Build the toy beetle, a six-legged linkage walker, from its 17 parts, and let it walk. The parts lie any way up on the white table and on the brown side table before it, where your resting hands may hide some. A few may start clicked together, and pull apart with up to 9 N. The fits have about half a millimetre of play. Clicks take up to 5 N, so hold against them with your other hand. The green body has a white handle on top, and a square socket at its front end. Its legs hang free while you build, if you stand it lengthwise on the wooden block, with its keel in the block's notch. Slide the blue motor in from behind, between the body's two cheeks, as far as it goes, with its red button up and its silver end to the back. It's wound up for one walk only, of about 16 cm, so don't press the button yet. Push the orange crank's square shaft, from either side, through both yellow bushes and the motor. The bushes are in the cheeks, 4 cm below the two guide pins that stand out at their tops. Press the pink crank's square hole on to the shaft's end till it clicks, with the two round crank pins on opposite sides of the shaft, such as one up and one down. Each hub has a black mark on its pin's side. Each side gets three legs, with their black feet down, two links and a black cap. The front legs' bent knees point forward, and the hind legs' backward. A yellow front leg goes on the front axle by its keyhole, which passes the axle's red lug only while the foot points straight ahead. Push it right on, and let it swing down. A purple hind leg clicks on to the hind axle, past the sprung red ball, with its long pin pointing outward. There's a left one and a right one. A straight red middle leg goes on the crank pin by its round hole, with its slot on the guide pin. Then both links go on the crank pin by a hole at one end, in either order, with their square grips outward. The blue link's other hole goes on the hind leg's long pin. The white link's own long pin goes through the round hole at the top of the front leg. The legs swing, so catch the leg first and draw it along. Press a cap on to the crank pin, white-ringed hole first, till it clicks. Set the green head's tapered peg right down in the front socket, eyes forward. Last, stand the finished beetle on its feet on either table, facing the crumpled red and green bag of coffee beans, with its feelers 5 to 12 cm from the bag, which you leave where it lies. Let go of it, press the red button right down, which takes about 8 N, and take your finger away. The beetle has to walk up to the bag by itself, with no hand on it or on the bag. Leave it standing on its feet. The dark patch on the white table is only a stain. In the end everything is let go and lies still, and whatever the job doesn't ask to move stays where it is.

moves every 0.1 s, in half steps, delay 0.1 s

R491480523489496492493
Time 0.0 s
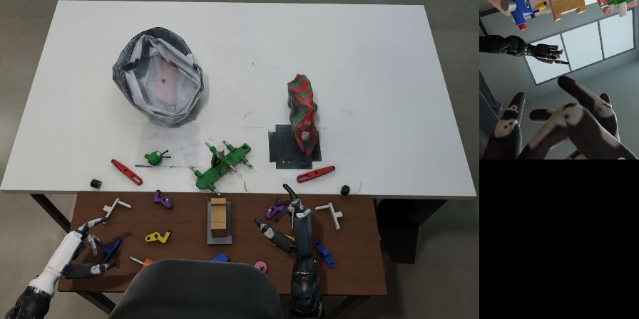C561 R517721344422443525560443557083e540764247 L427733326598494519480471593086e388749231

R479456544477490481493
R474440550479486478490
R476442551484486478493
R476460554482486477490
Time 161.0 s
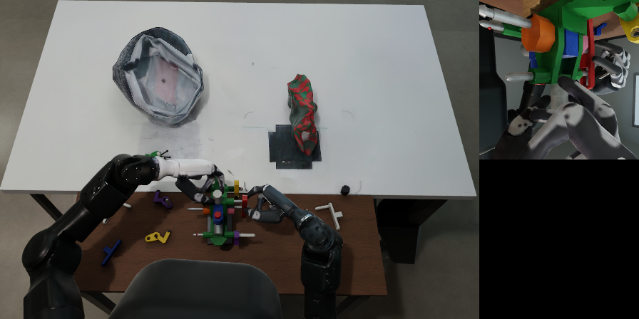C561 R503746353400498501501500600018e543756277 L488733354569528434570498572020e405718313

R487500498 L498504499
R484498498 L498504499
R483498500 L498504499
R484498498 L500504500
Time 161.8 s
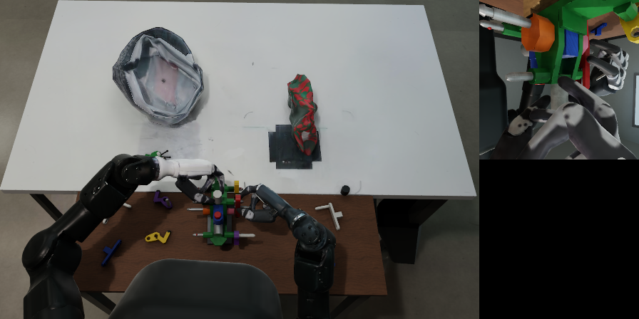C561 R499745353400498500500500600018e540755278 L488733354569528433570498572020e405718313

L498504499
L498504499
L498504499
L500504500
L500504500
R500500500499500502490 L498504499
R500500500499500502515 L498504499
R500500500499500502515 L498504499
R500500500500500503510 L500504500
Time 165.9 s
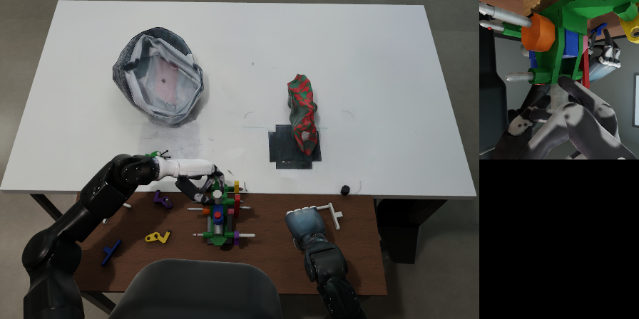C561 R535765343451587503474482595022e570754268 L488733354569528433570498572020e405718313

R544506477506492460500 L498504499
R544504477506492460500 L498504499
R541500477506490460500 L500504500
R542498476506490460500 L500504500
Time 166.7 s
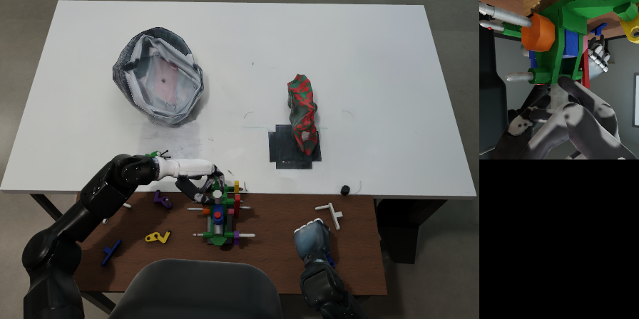C561 R548765336496600508457491590022e579752263 L488733354569528433570498572020e405718313

R520496482503494475500 L500504500
R515498489503496485500 L498504499
R502504484500498493500e499504487 L498504499
R505500486500496490500e506500492 L498504499
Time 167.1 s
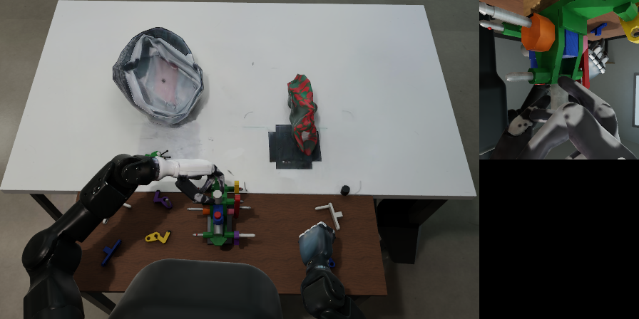C561 R552764334510599510453495588022e579753260 L488733354569528433570498572020e405718313

R513492489502496487500 L500504500
R515494489502496484500 L500504500
R515496486502496484500 L498504499
R510498490503498490500 L498506499
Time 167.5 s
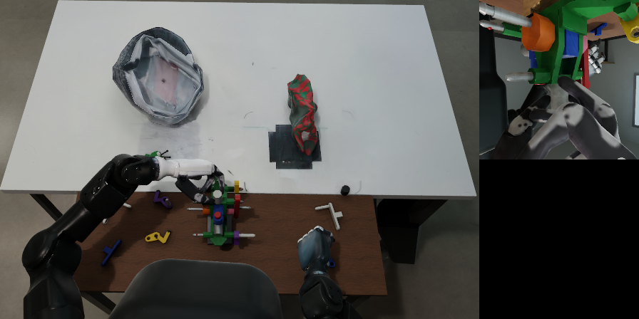C561 R553764332518598512449499586022e579753258 L488733354569528433570498572020e405718313

R506498495 L500504500
R504498498 L500504500
R503498500 L498504499
L498504499
R504498498 L498504499
R503498500 L500504500
L500504500
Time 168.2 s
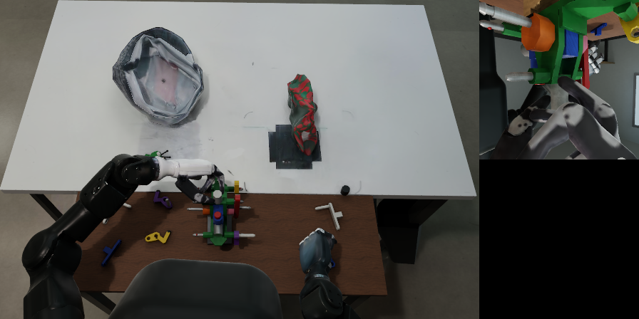C561 R554764331521597513449500586022e579754257 L488733354569528433570498572020e405718313

L498504499
L498504499
R503512502 L500504500
R506524502 L500504500
R508530499 L498504499
R507528497 L498504499
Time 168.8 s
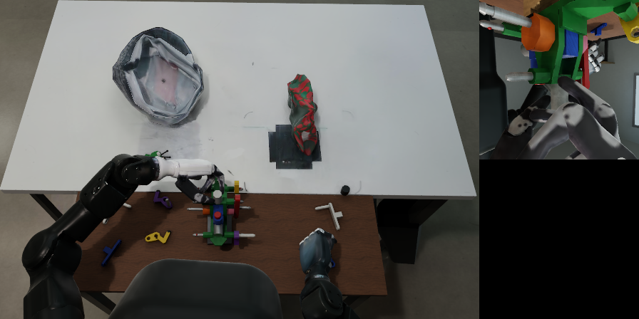C561 R554765331521597514448499586022e580754255 L488733354569528433570498572020e405718313

R506522499 L498504499
R504518501 L500504500
R504518501 L500504500
R504518501 L498504499
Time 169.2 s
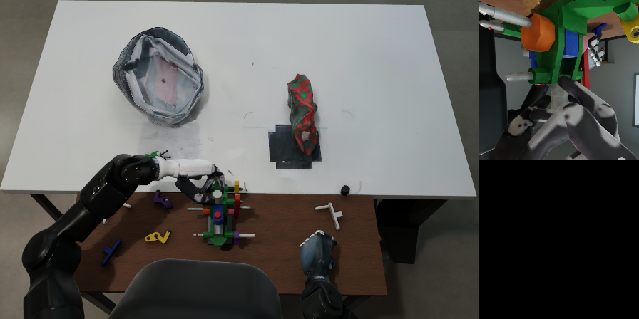C561 R555769332522597513448500586022e580754253 L488733354569528433570498572020e405718313

R506518499 L498504499
R506512499497502500474 L498504499
R503508500497502500474 L500504500
R500504500500500500490 L500504500
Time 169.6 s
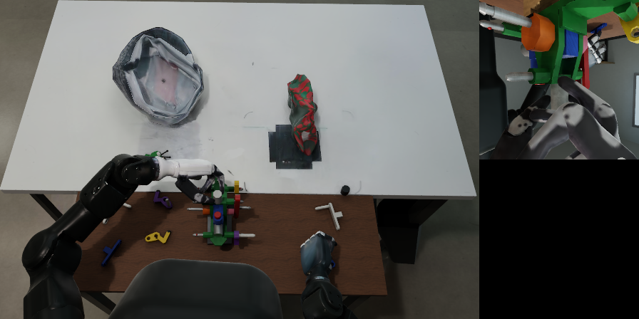C561 R556771332522597513449500586013e580754252 L488733354569528433570498572020e405718313

R500504500500500500490 L498504499
R500504500499502502490 L498504499
L498504499
L500504500
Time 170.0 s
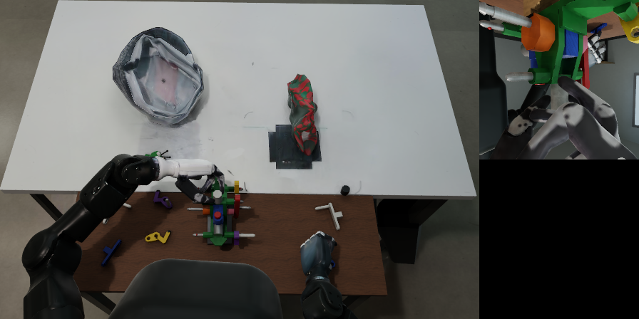C561 R556771332522597513449500586013e580754252 L488733354569528433570498572020e405718313

L500504500
L498504499
L498504499
L498504499
L500504500
L500504500
R501474498 L498504499
R500446500500498500490 L498504499
R483426507501484506490 L498504499
R471412516505472511490 L500504500
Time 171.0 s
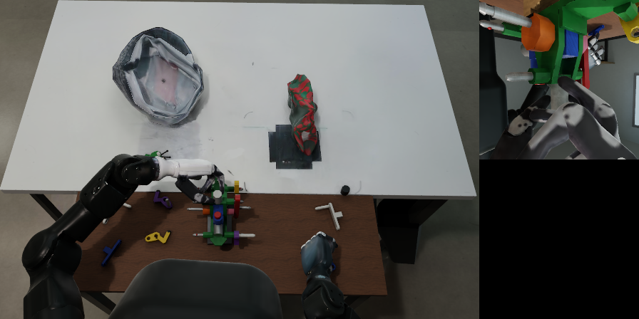C561 R555768330519598508448503585013e581753255 L488733354569528433570498572020e405718313

R470410518506468512490e565436564 L500504500
R471414516503466512490e574422565 L498504499
R473418513503466512490 L498504499
R470420511505468513490 L498504499
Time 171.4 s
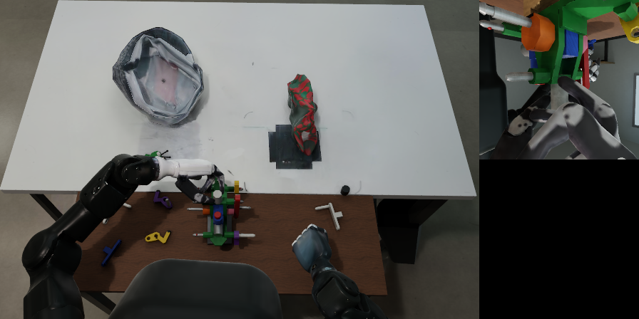C561 R546756331503600506430498571013e591743265 L488733354569528433570498572020e405718313

R460432498501468516490e552424544 L500504500
R459436493500468514490e551420542 L500504500
R467434488500470514490 L498504499
R464436484498470516490 L498504499
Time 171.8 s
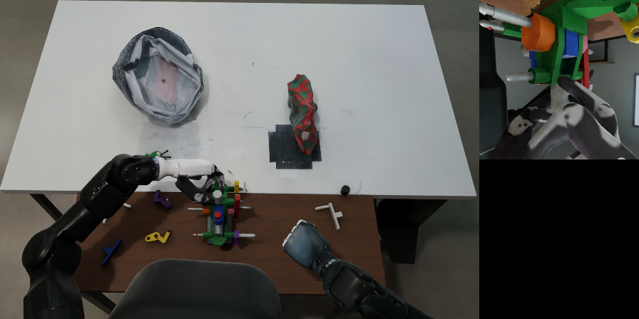C561 R536746328488599500416490553013e599731272 L488733354569528433570498572020e405718313

R463442473494470518490 L500504500
R463444469493472517491e528440520 L500504500
R467446467490474517491e527442517 L498504499
R470444466490476517491 L498506499
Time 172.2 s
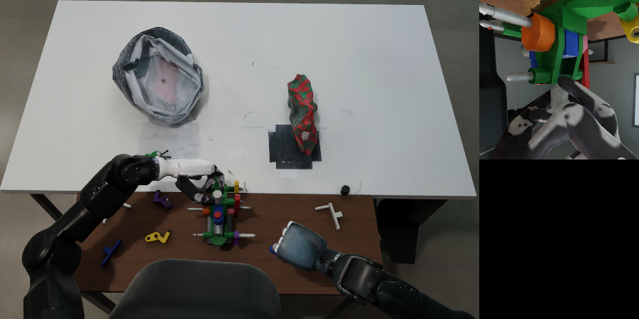C561 R527737321473595486409480537013e603723276 L488733354569528433570498572020e405718313

R474446464489478519491 L500504500
R473450459485478521491 L500504500
R477452459480482520491 L498504499
R479452460480484520491 L498504499
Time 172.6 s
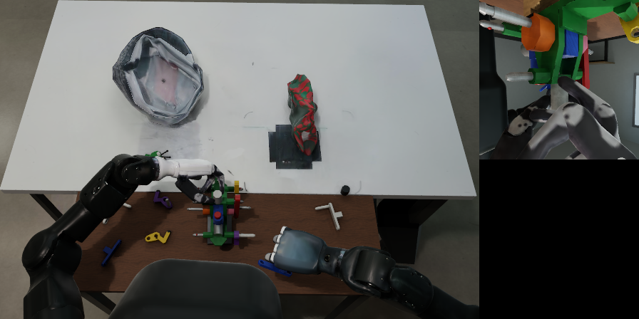C561 R520727312462586467408469526013e606717278 L488733354569528433570498572020e405718313

R481452464478486521491 L498504499
R483456466476490520491 L500504500
R486458475476496520491 L500504500
R486462478473498520491 L498504499
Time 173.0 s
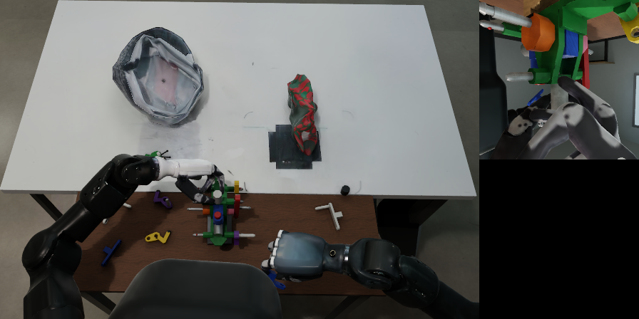C561 R516718304452571447412460525013e606714279 L488733354569528433570498572020e405718313

R488468489470504518491 L498504499
R489474495470508515491 L498504499
R488482506472512515491 L500504500
R488488513472516515491 L500504500
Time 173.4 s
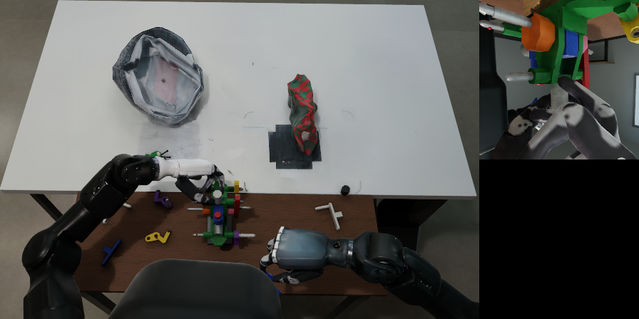C561 R514712302442550436419456539013e606714279 L488733354569528433570498572020e405718313

R489498522472520512491 L498504499
R491504526473522510491 L498504499
R493514534474524509491 L500504500
R494522540475526507491 L500504500
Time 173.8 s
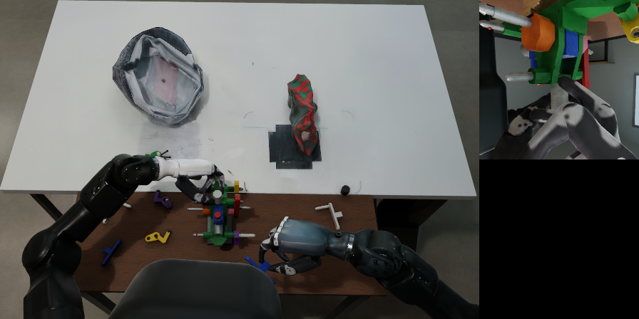C561 R513712308428532438431460560013e606717278 L488733354569528433570498572020e405718313

R495530545477530505491 L498504499
R496536546478530504491e498510496 L498504499
R501542547482530502491e501504496 L500504500
R507544549487532498491 L500504500
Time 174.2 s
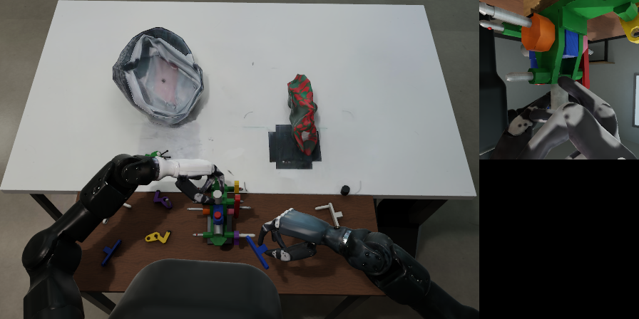C561 R512718319415519451448470580013e604720277 L488733354569528433570498572020e405718313

R504528532492520497491 L500504500
R503532527492518497491 L498504499
R506540539492524497491e499502502 L498504499
R504536532494520498491e502494501 L498504499
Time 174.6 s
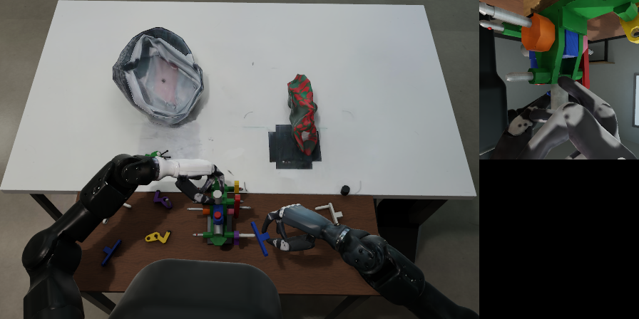C561 R514726327407517467463478590013e604721277 L488733354569528433570498572020e405718313

R508536530495520497491 L500504500
R512540538495524497491 L500504500
R518536540496522492491 L498504499
R515530538500520493491e509452526 L498504499
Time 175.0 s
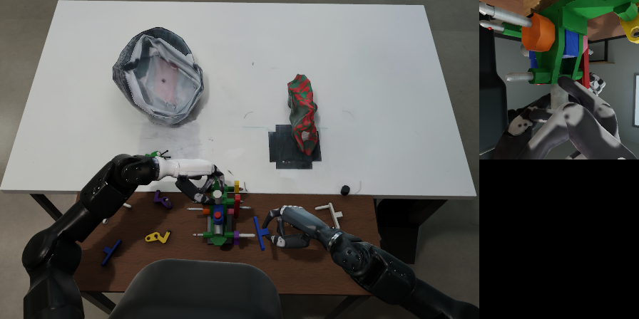C561 R515737333403516480478487597013e605718278 L488733354569528433570498572020e405718313

R510526534505518493491 L498504499
R506522529503514495491 L500504500
R500518520502510497491e495482521 L500504500
R498516513501508496491e495482521 L498504499
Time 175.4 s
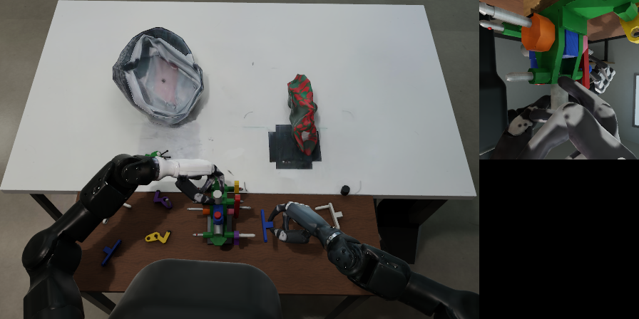C561 R519745340402520494491489599013e605713282 L488733354569528433570498572020e405718313

R495502511 L498504499
R492498511504502501491 L498504499
R490504507502504501491 L500504500
R488506503e492484521 L500504500
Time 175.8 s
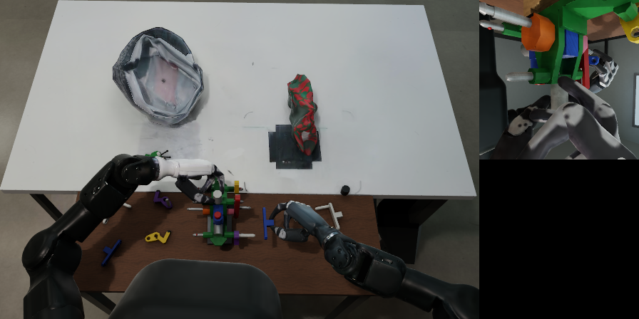C561 R519748342402522499496489599013e604711284 L488733354569528433570498572020e405718313

R488506503501502498491e493480524 L498504499
R489494512 L498504499
R486494510504500501491 L500504500
R489496502 L500504500
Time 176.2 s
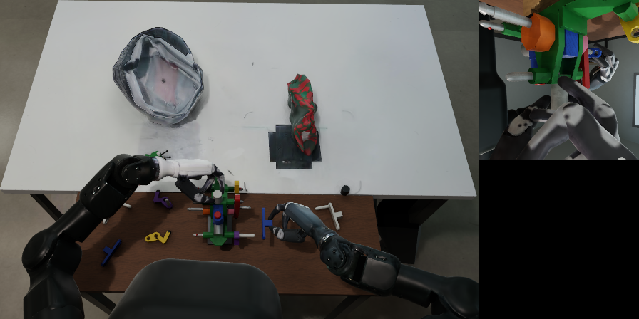C561 R519751344403523502499490600013e603709287 L488733354569528433570498572020e405718313

R490496497e496488512 L498504499
R492494497e497486510 L498504499
R492486501 L498504499
R492486501 L500504500
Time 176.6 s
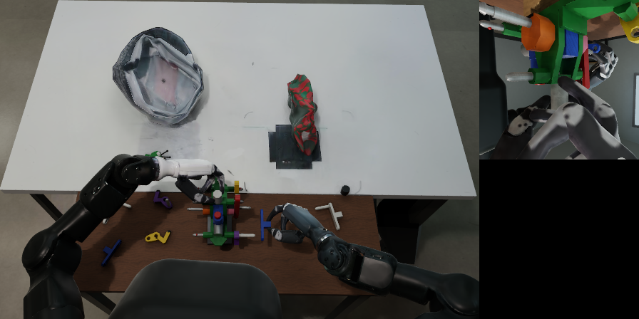C561 R518752343403523501499491600013e602709289 L488733354569528433570498572020e405718313

R494490498 L500504500
R495494497 L498504499
R497496498 L498504499
R497498498 L500504500
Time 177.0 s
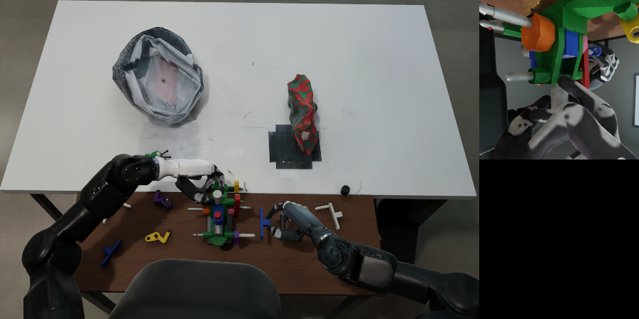C561 R518751344403522501499490600013e602708289 L488733354569528433570498572020e405718313

L500504500
L498504499
L498504499
L500504500
R496496499 L500504500
R493494500 L498504499
R491496499 L498504499
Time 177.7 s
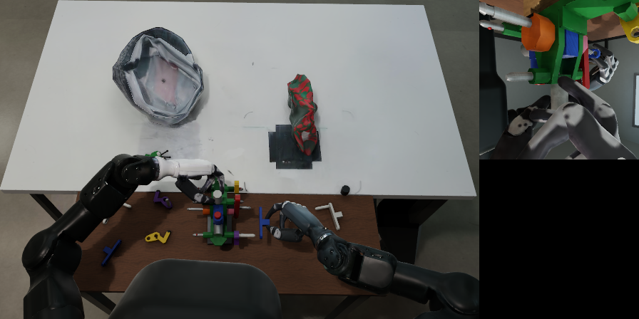C561 R517750344403522501499489599013e602708289 L488733354569528433570498572020e405718313

R490500497e492472521 L498504499
R491500499e493474520 L500504500
R495488507 L500504500
R497486508 L498504499
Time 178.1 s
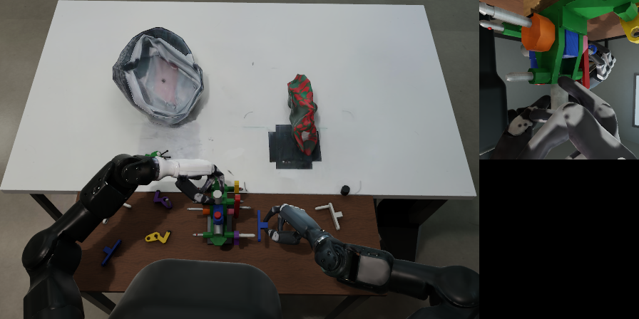C561 R516751343403523501499491600013e601705291 L488733354569528433570498572020e405718313

L498504499
L498504499
L500504500
L500504500
L498504499
R497502500 L498504499
R492500501501498498491 L500504500
R487500501 L500504500
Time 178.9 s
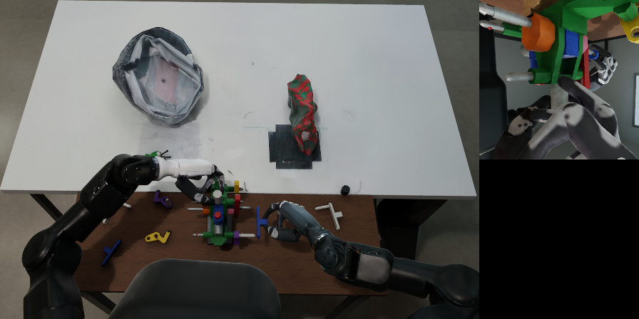C561 R515750343403523501499489599013e601705292 L488733354569528433570498572020e405718313

R486500500e488476523 L498504499
R488504499e486472527 L498504499
R487494505 L500504500
R489488509 L500504500
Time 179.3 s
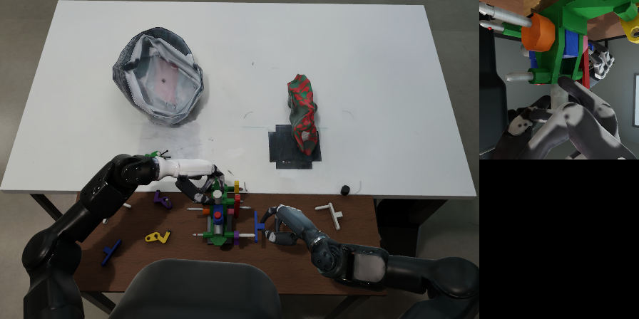C561 R514752342403524501498490600013e600702295 L488733354569528433570498572020e405718313

R489494502 L498504499
R490496500 L498504499
R491496499 L500504500
R491496499 L500504500
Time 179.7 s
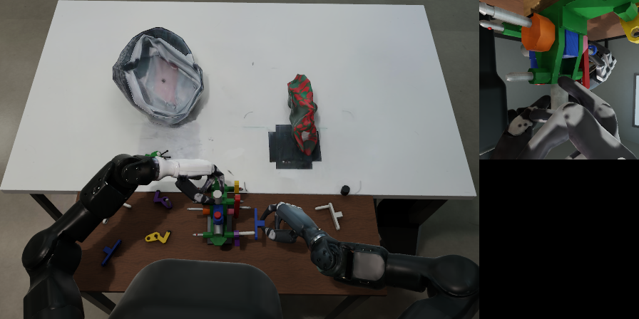C561 R514751343403524501499489599013e599702295 L488733354569528434570498572020e405718313

R491496499 L498504499
R491496499 L498504499
R491496499 L500504500
R500496500 L500504500
R509494501 L500504500
R515492503 L500504500
R515494503e503468507 L500504500
R517496504e501462508 L500504500
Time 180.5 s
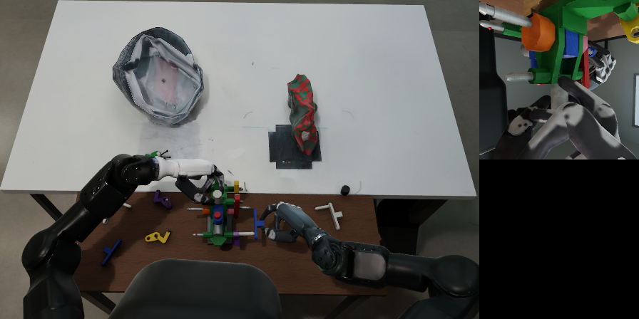C561 R514751342403522500497490599013e600701295 L488733354569528434570498572020e405718313

R521486512 L500504500
R521482515 L500504500
R526492511 L500504500
R520498507e506478499 L500504500
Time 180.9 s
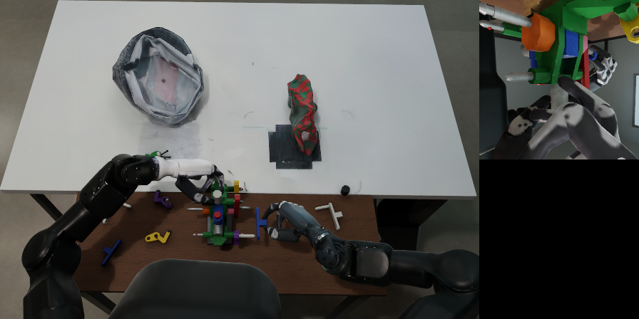C561 R516749343402522499497489599013e600696296 L488733354569528434570498572020e405718313

R517500504e502482501 L500504500
R510496507 L498504499
R509496509 L500504500
R511500505 L500504500
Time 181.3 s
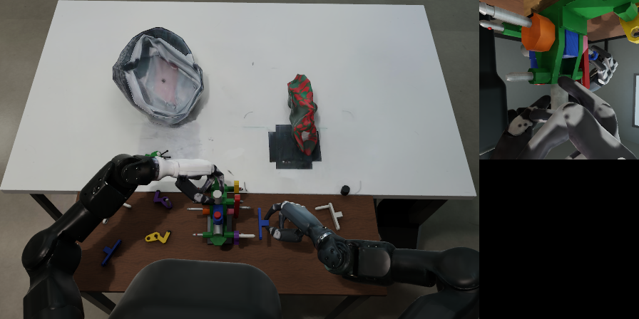C561 R517749343403523499496489599013e600694297 L488733354569528434570498572020e405718313

R509502504 L500504500
R508502503 L500504500
R504502501 L500504500
L500504500
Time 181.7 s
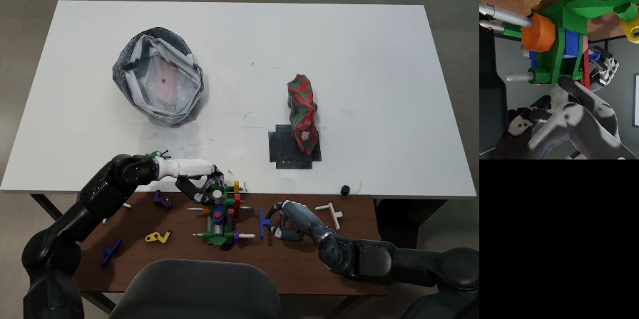C561 R517749343403523500497489599013e600694296 L488733354569528434570498572020e405718313

L500504500
L500504500
L500504500
R494500498 L500504500
R490500497502502501491 L500504500
R490500497 L500504500
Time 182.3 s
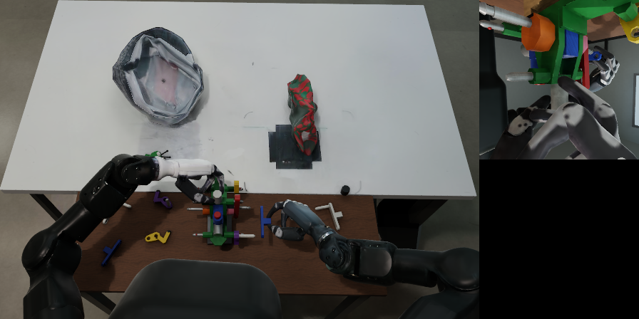C561 R518749344403523501499488599013e600694296 L488733354569528434570498572020e405718313

R483500493e487490515 L500504500
R482502494e483486520 L500504500
R480494498 L500504500
R483488500 L500504500
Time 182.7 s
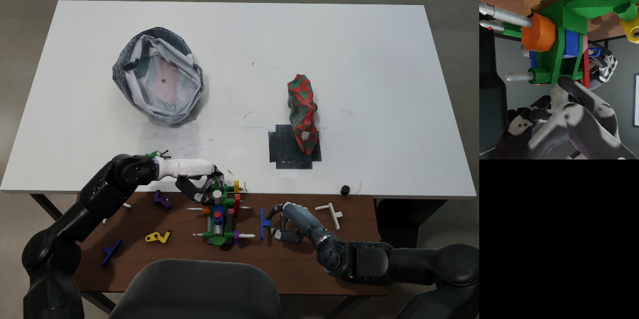C561 R517750343403524503500489599013e599693298 L488733354569528434570498572020e405718313

R490496497 L500504500
R494498498 L500504500
R494498498 L500504500
R494498498 L500504500
R495500497 L500504500
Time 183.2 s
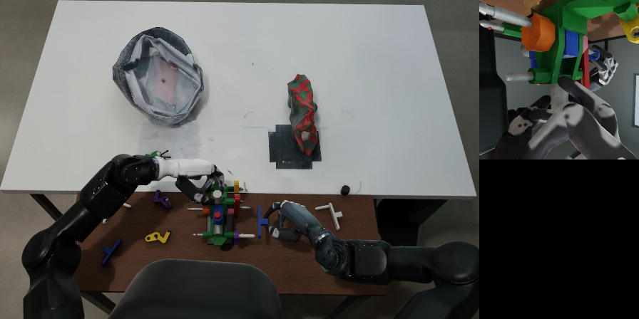C561 R516749344403523502499488599013e598692299 L488733354569528434570498572020e405718313

R497500498 L500504500
L500504500
L500504500
L500504500
R496500499 L500504500
R493500500 L500504500
R492500501 L500504500
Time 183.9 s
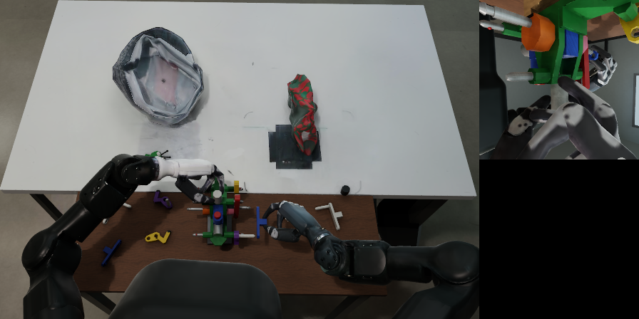C561 R515749343403522502499488599013e598692299 L488733354569528434570498572020e405718313

R492500501e488486513 L500504500
R492500501e487484515 L500504500
R488496503 L500504500
R488496503 L500504500
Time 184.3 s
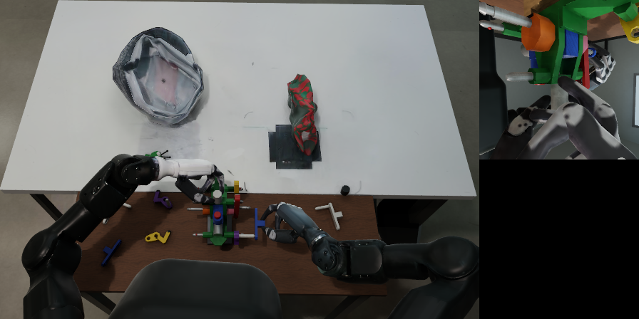C561 R514750343403523502499489599013e596691301 L488733354569528434570498572020e405718313

R493504500 L500504500
R496504499 L500504500
Re495492507 L500504500
Re497492505 L500504500
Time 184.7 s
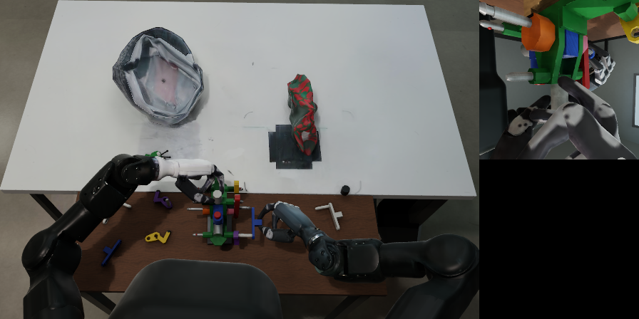C561 R512750343403522501499488599013e595691302 L488733354569528434570498572020e405718313

R500498503 L500504500
R500496503 L500504500
L500504500
L500504500
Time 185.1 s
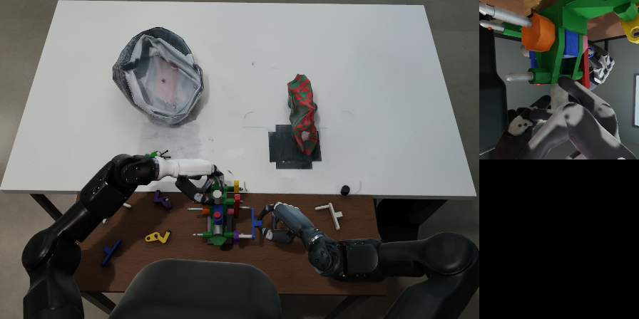C561 R512750343403522501499489599013e594691303 L488733354569528434570498572020e405718313

L500504500
R503500507498498499491 L500504500
R502500511 L500504500
R501498516 L500504500
R500500514497502500491 L500504500
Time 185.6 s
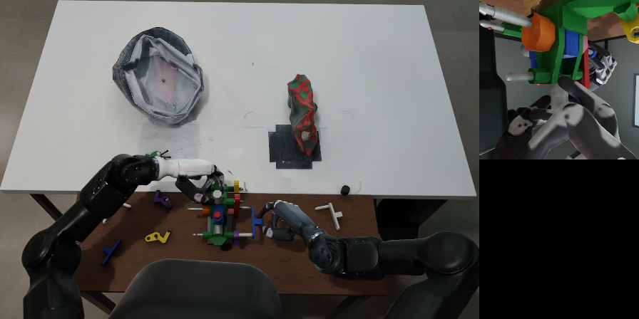C561 R513750344403523501498489599013e594690303 L488733354569528434570498572020e405718313

R499500509 L500504500
R496500502 L500504500
L500504500
L500504500
